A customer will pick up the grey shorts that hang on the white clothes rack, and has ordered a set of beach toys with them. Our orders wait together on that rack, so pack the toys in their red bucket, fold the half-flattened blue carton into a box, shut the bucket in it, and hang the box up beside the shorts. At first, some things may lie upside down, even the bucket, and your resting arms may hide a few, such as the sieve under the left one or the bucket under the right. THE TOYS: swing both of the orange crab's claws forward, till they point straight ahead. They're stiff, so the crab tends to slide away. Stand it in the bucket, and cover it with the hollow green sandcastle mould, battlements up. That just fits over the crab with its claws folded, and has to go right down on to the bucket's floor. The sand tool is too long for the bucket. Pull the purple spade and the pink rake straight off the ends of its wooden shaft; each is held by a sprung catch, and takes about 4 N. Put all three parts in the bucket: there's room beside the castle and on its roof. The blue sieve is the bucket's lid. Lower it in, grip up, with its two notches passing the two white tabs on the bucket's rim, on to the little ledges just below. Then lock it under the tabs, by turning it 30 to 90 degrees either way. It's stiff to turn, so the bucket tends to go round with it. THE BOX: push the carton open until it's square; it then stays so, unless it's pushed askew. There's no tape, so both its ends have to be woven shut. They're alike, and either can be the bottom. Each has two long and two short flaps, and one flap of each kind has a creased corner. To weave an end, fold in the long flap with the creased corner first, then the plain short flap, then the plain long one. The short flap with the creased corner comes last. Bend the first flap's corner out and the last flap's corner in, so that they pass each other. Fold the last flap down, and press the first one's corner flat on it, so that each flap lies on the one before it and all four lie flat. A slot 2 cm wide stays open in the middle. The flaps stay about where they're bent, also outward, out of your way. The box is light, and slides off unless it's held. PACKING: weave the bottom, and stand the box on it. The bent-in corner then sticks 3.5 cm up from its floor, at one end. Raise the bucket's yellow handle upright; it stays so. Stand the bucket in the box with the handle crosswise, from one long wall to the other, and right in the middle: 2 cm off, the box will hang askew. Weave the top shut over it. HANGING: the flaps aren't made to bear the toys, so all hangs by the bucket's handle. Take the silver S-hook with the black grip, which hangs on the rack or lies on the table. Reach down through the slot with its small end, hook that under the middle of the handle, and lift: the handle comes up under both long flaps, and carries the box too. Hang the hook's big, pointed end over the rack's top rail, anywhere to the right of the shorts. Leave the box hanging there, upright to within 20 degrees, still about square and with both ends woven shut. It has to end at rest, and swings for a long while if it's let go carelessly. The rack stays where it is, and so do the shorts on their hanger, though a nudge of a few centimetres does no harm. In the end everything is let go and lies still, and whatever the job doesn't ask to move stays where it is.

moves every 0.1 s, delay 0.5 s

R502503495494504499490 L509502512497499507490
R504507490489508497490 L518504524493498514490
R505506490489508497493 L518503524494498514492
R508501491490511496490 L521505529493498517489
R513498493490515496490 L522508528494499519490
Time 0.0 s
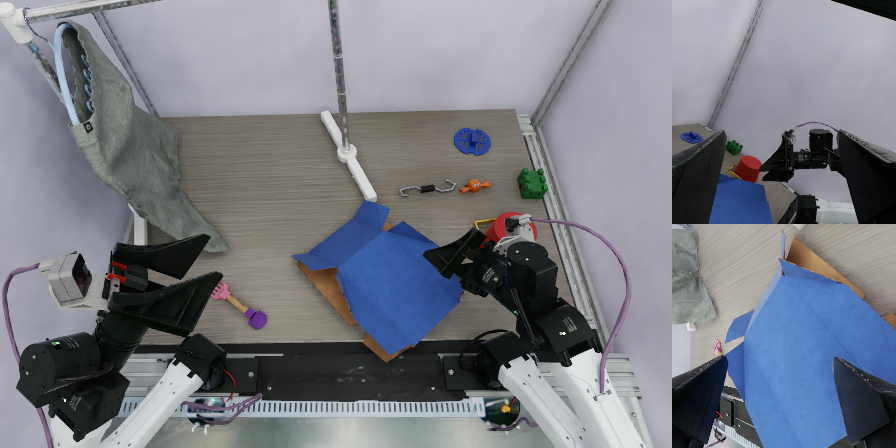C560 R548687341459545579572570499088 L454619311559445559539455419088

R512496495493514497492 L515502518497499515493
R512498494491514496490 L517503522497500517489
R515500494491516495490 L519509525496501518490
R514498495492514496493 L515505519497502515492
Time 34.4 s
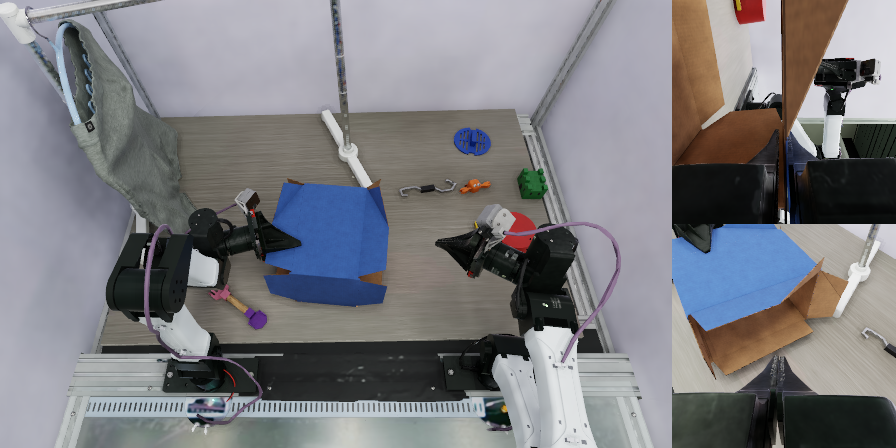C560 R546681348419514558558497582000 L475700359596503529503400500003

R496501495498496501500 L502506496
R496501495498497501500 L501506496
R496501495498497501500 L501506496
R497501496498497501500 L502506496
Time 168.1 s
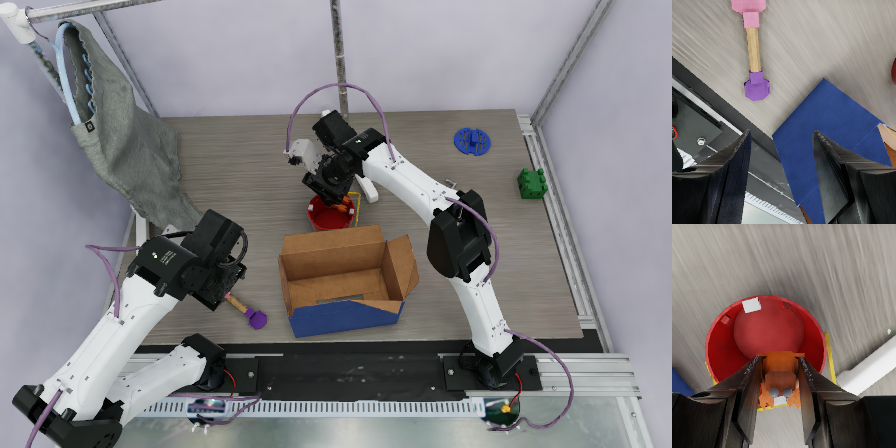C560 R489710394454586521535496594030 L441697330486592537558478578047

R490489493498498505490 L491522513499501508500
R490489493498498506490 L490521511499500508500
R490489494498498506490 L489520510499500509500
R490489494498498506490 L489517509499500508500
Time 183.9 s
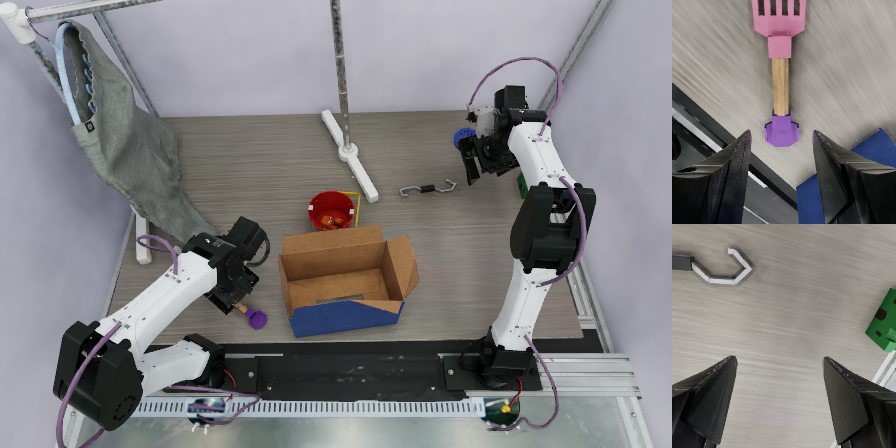C560 R589710410499593538596491525071 L438721333473594519559500581047

R546499502498515497500
R537499500498513497500
R530501500498510498500
R524503500499508498500
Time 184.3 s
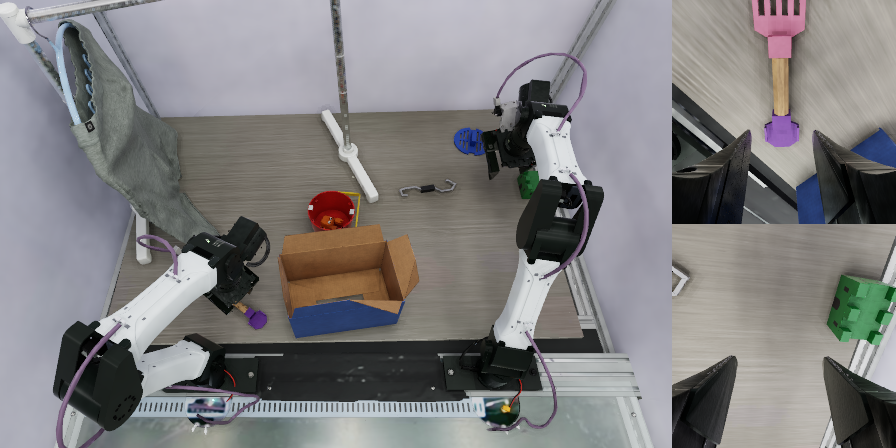C560 R603710413507593537599488511071 L438721333473594519559500581047

R522504501499506498500
R521504501499506498500
R519502502500505498500
R518501502500505498500
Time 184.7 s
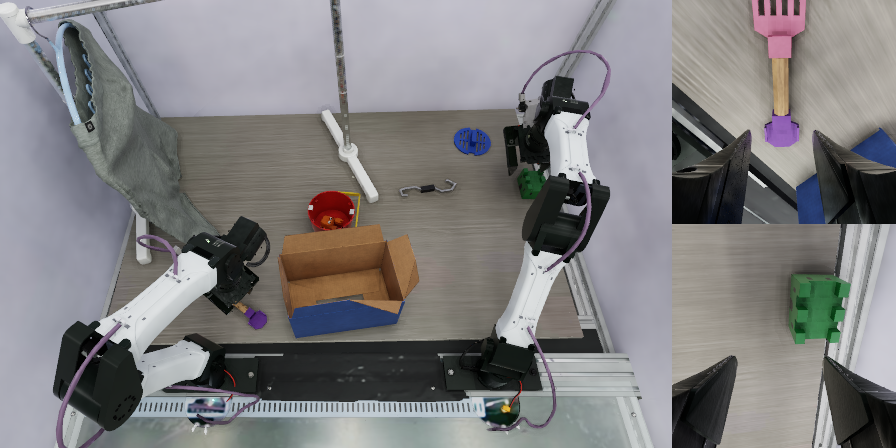C560 R616711415513593535599486499071 L438721333473594519559500581047

R517501500500505498500
R517500501501505498500
R517501501500505498500
R515500501501504498500
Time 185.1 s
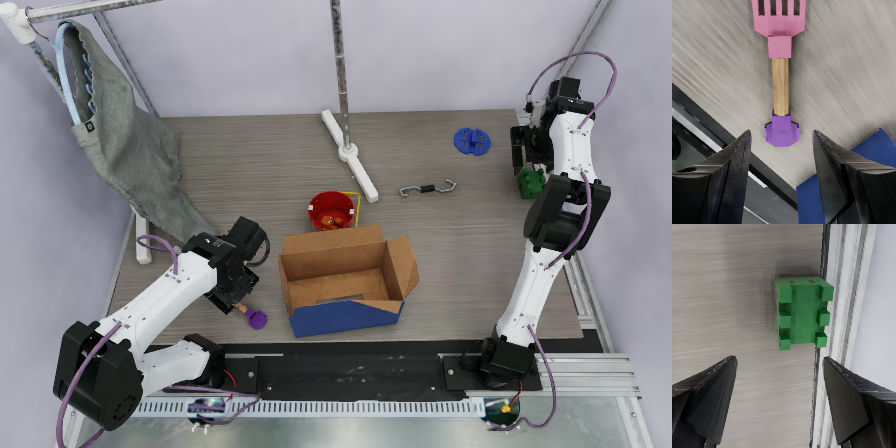C560 R620713416514593534599486496071 L438721333473594519559500581047

R513499501501504498500
R510499499500503498500
R509498499500503498500
R509498499500503498500
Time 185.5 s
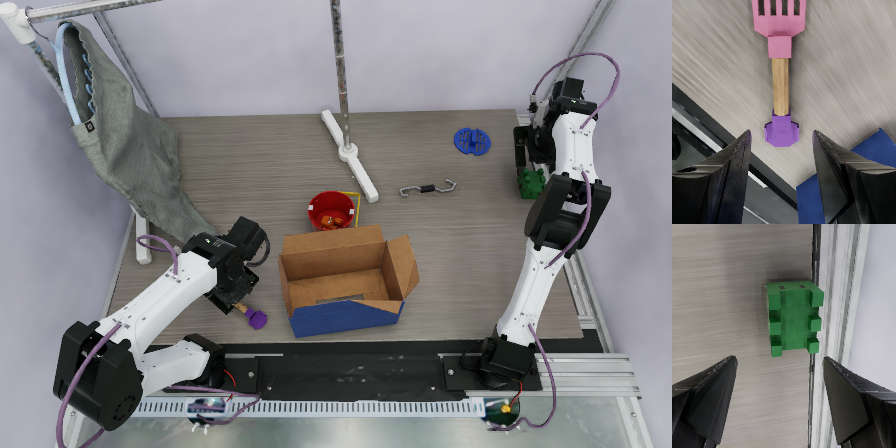C560 R622714417515593534599486495071 L438721333473594519559500581047

R509498499500503498500
R509498499500503498500
R509498499500503498500
R508498499500503498500
